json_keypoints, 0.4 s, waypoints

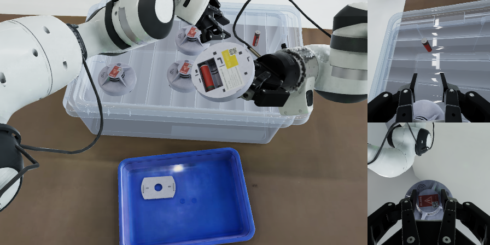R 338 -26 454, -55 71 45, -75 -65 11, 45. L 647 -40 267, 26 -62 -74, -96 -9 -27, 36. Camera 1 13 910, 50 4 -87, 7 -100 -1
{"right": {"points": [403.9, -111.1, 399.9, 362.6, -5.1, 450.1, 313.8, -47.3, 457.1]}, "left": {"points": [615.9, 35.3, 355.9, 620.3, -42.0, 260.0, 674.1, -37.0, 274.9]}}

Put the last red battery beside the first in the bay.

{"right": {"points": [404.1, -111.2, 399.9, 347.8, -18.2, 452.2, 328.9, -34.5, 454.9]}, "left": {"points": [637.1, 1.9, 328.5, 637.2, -92.4, 249.2, 691.5, -81.7, 256.2]}}
